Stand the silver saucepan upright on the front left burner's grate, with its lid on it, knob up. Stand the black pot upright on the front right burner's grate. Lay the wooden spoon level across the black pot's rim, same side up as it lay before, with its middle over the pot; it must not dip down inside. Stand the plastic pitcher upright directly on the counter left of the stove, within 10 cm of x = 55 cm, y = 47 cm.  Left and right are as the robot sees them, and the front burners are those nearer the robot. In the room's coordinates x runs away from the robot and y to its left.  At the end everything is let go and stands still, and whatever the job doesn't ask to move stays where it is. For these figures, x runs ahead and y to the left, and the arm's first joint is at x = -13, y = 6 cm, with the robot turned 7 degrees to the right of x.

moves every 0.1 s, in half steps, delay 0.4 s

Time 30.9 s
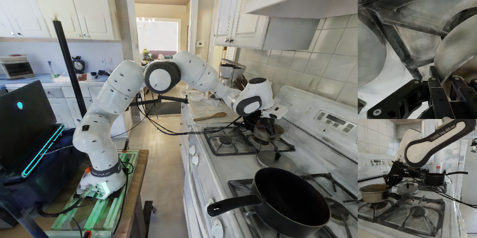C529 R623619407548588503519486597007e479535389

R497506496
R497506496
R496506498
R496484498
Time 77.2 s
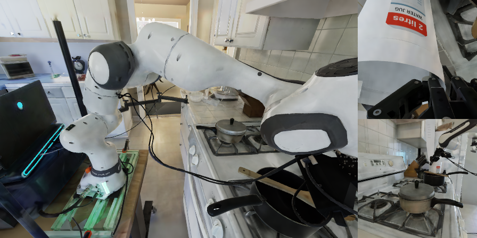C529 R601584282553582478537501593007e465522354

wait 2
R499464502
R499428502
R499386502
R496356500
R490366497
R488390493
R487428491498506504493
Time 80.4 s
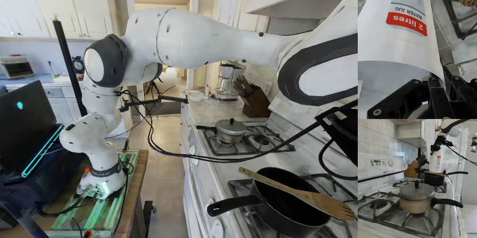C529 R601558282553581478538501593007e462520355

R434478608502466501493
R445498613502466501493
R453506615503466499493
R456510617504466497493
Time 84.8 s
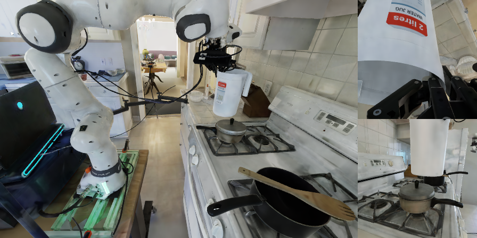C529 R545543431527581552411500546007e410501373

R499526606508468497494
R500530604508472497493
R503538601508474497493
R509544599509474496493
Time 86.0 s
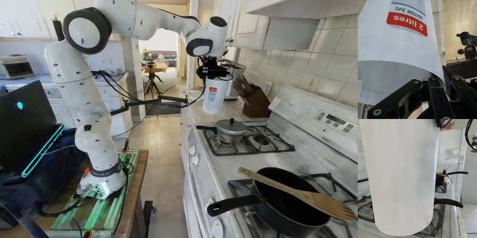C529 R538562468503581558400498509007e427502380

R521534559511490497494
R522530548512492495493
R522526543512492495493
R519526537510494494494
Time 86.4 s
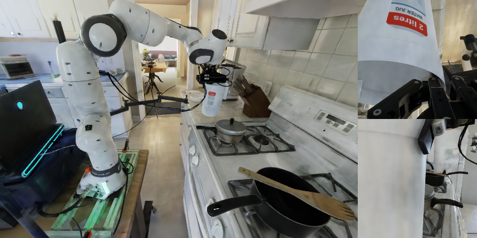C529 R538572478498582558400498500007e434504384

R518522534510496494493
R515514531512498495493
R513510527512498495494
R513510523512498495493
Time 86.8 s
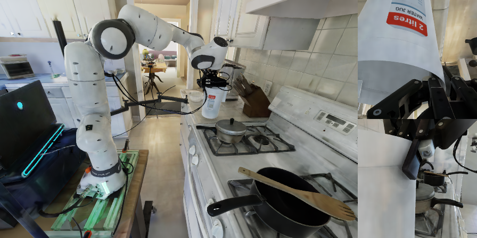C529 R540578482496582558400498496007e439506387

R511508522509498496494
R509510521509500496494
R508512520509500496494
R508510520510500494494
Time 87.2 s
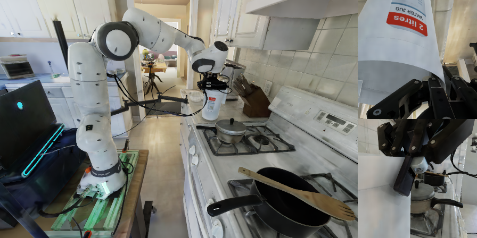C529 R541582484495581558400498495007e441507388

R507506517510498494494
R505502516510498494493
R503502515509500496494
R503500515509500496494
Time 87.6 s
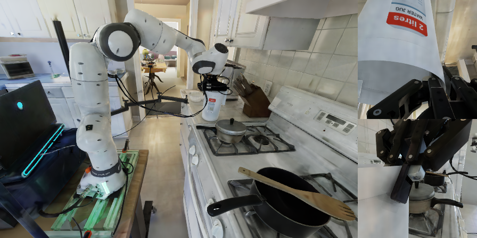C529 R541584484495581558400497495007e442507388

R503500515509500496494
R502500513506500497493
R502500505
hold
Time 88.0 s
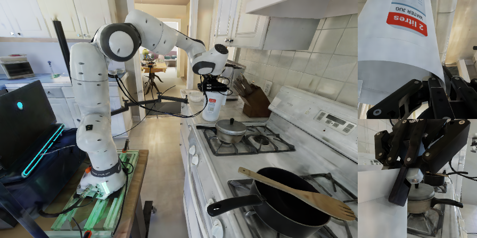C529 R541585485495581558400498495007e443508389

hold
hold
hold
hold
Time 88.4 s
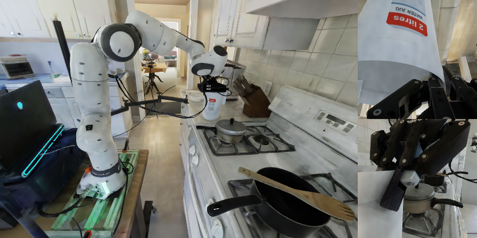C529 R542585487497579561400500495007e443508389

hold
hold
hold
R498498499500500500538
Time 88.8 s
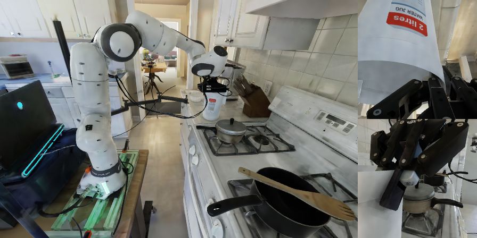C529 R542585487497579561400500495007e443508389

R498500499500500500538
R498500499500500500537
R498500499500500500528
R498500499500500500519
R498500499500500500510
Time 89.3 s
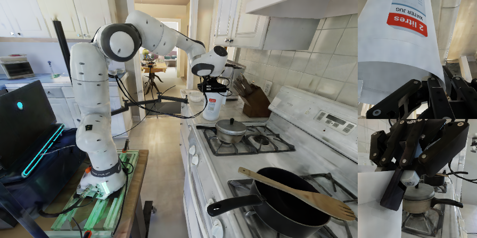C529 R542585487497579561400500495013e443508389

hold
hold
hold
hold
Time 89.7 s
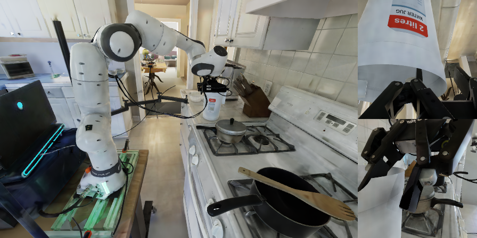C529 R542585487497579561400500495045e443508389

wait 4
R500470478
R503440456
R500412428500500500508
R496394408499498502508
R493404406499498502525
R492424412498498504518
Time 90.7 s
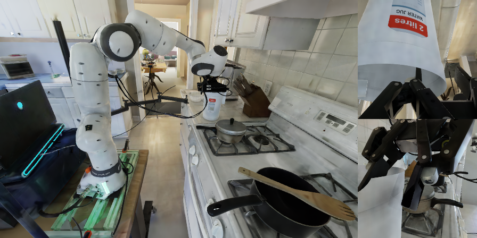C529 R542584486498579561400501495045e442507388

R492450430496496503526
R493470444496496503517
R494486463496496503510
R495496475
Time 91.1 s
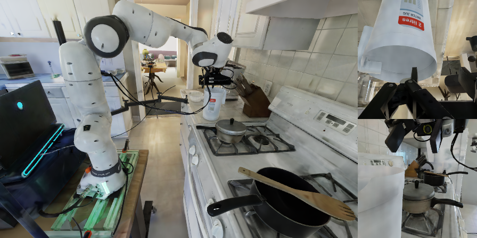C529 R543569474499578563400501496060e435504384

R495500484
R496504486
R498504487
R498504487
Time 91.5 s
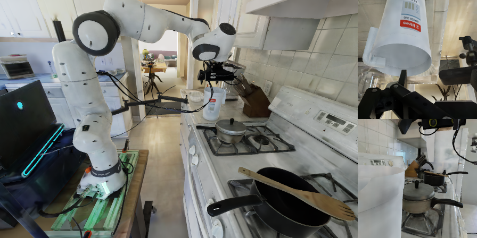C529 R542563467499578563400502496083e432503381

R498502487
R498502490
R501500494
hold
hold
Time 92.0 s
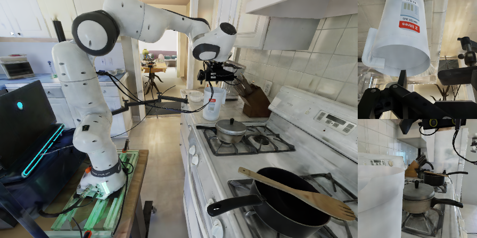C529 R542563466498578563400501495083e431503381

R504498502
R503498504
R503500504
R503500504
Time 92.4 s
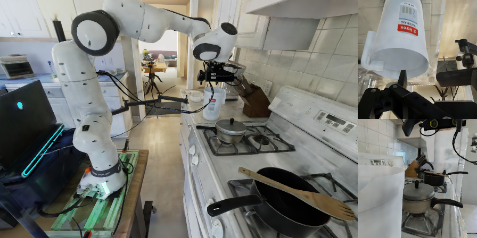C529 R541564464497578562400500495083e431503381

R503502504
hold
hold
hold
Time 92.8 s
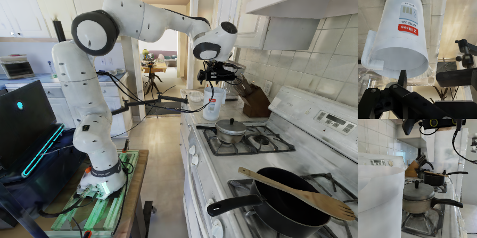C529 R541563464497579561400501494083e431503381

hold
hold
hold
hold
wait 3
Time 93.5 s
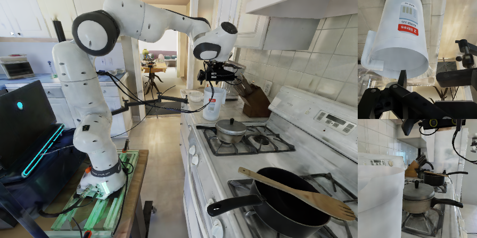C529 R541564465497579561400500494083e432503381

hold
hold
hold
hold
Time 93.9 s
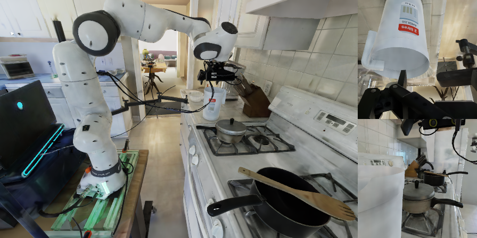C529 R542564465497579561400500495083e432503381

done
